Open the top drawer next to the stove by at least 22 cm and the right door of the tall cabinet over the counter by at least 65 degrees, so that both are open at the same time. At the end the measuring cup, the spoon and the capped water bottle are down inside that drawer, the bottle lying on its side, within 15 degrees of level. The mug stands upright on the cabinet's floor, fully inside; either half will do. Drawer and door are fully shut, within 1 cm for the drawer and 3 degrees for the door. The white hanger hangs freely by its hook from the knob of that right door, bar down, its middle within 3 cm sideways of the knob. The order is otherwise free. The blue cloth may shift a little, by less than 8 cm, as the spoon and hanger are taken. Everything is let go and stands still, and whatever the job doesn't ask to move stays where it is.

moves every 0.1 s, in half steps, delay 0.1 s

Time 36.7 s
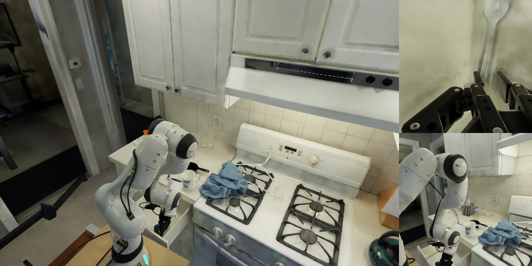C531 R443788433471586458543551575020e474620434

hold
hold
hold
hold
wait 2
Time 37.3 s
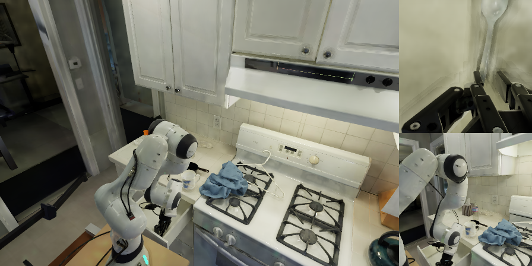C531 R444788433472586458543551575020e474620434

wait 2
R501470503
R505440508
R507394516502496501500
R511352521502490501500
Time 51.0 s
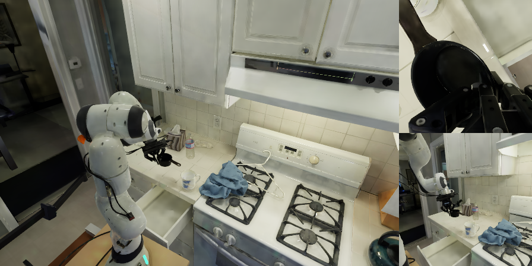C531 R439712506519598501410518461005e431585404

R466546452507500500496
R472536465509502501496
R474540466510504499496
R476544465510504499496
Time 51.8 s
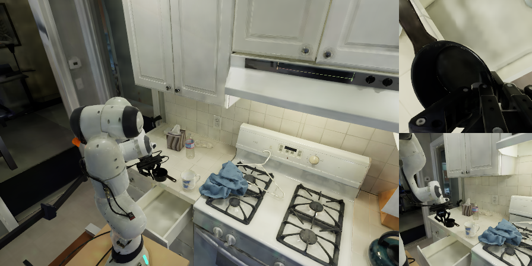C531 R434727489519598500410518460005e428584401

R473566468509500501496
R473554479508500502496
R472560481507500504496
R473568482507500504496
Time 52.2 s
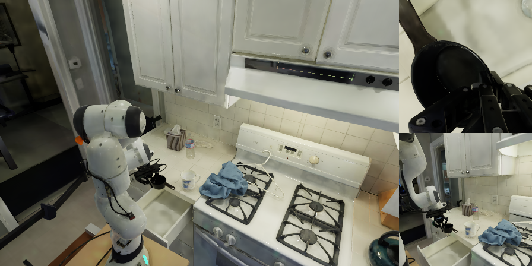C531 R432735481521598501411520459005e431585404

R471580478509502505496
R469568486507502509496
R469576493506502510496
R473582503505502508496
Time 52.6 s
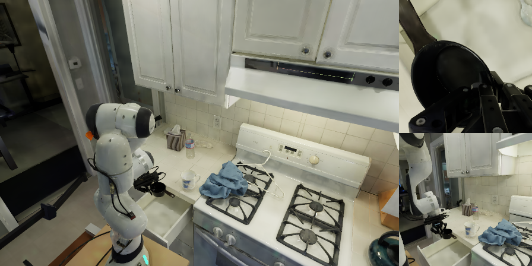C531 R432745475522597502411521459005e437588410

R475596506506502506496
R471580513505502508496
R475588522504502509496
R481594533505502508496
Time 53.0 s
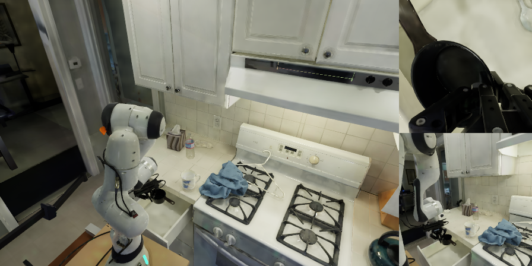C531 R432755472523597502411521459005e444593419

R486606536505502508496
R483592532503502506496
R486600531503502506496
R489600531
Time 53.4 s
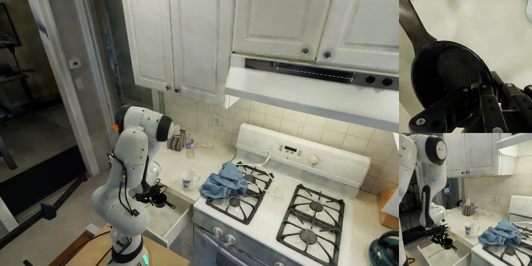C531 R432765474521598503411520460005e450601430

R493600531
R492588525
R491580523
R492572521
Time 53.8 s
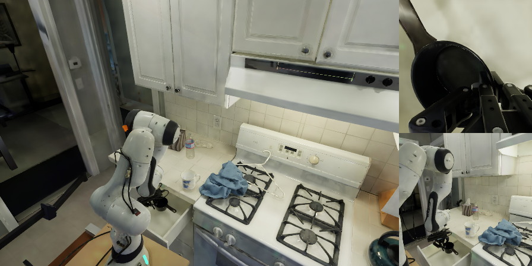C531 R432775477520598503410519460005e454610438

R493564519
R493556517
R492548514
R493544512
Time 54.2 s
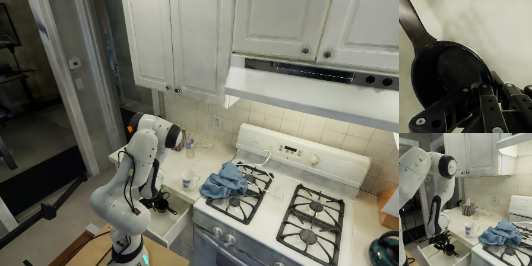C531 R433781478519598503410519460005e456616442

R494542510
R495542509
R493544508
R494540506
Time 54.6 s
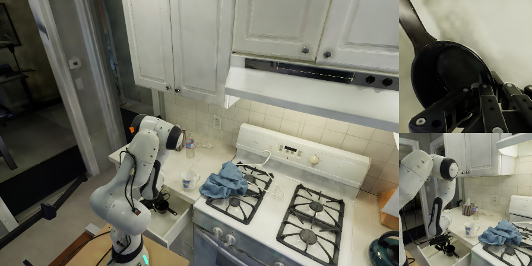C531 R433784479519598503410519460005e457619444

R492536505
R492530505
R492526505503498499521
R494524503503498499521
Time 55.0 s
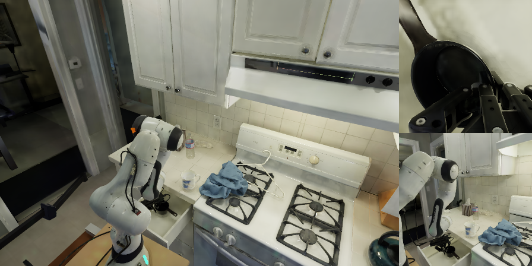C531 R433786480519598503410518460005e457620445

R492522502503498499519
R493522500503498499511
R493522500
R495522501
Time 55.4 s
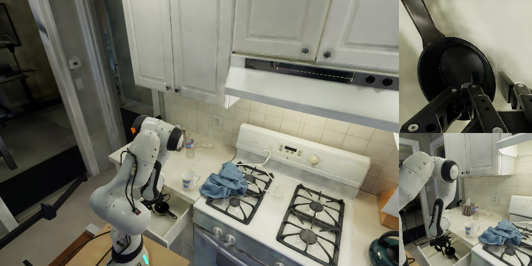C531 R433786480519598503410518460025e457621445

R495522501
R495522501
R495522501
R495522501
R493522500
R492518502
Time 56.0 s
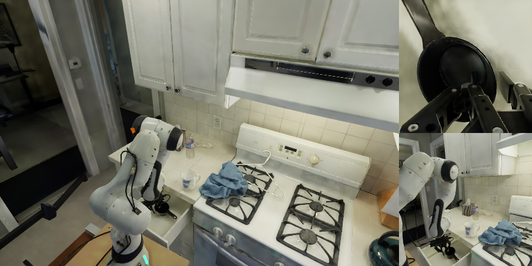C531 R433787480520598504411519460025e456621445

R493510500
R496504502
hold
hold
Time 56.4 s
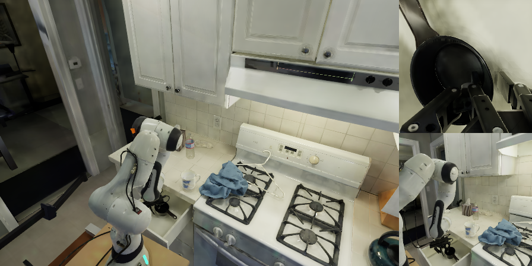C531 R432789480520598504411520460025e456623447

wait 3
R497470498
R494440499
R491394499502502501500
R490352497503504499500
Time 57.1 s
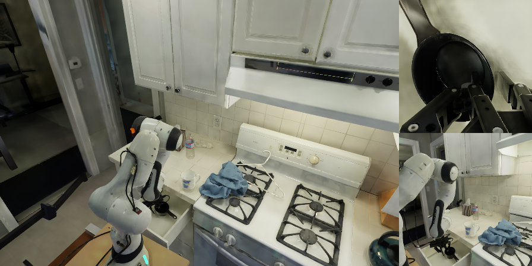C531 R432787481519598505410519461025e455620445

R492324502510508499507
R502356492508506498507
R508356491511510497506
R508356495518518497509
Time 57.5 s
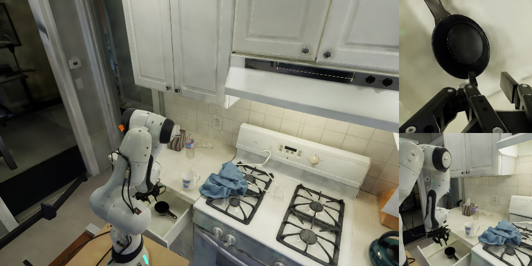C531 R429768485519598509408521466032e450606435

R502342508524526498509
R504330516533532496516
R505324519536536494509
R506324517539540493516
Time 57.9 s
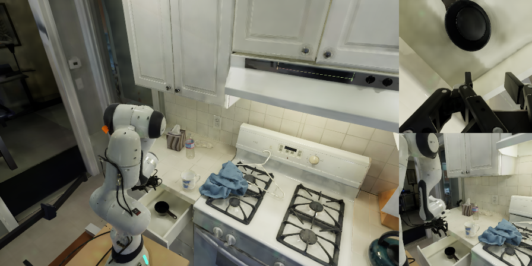C531 R427748491520596519405523481046e441593420

R507326516539540493509
R510332518539540493516
R511336521540540491508
R518350529540540491515
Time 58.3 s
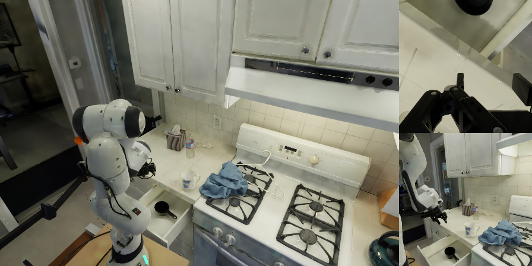C531 R426724498525591533403525504063e428584401

R528362535539542493507
R544386547537544492512
R557404561536544494505
R567432572532538493508
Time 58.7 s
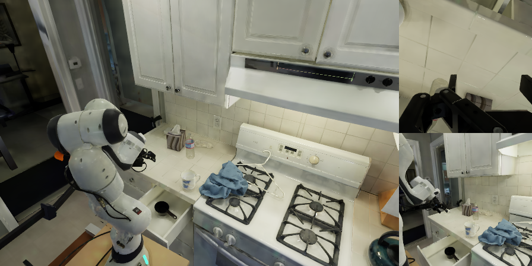C531 R427704506534582546407522528077e420583387

R574456576527534493500
R576476580524530495500
R553494559514522496500
R551508563512518500500
